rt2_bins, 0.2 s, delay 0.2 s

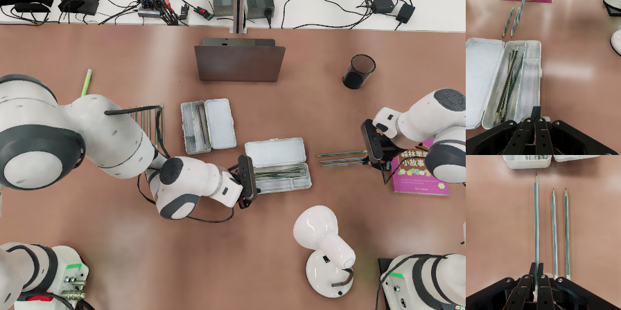R 358 -427 60, -3 15 -99, 99 13 -1, 6. L 252 -65 39, 9 -66 -75, -99 -13 -1, 0. Camera -23 14 965, 39 0 -92, 3 -100 1

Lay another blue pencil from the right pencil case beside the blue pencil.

0 128 127 123 129 128 129 255 128 128 128 128 128 128 254
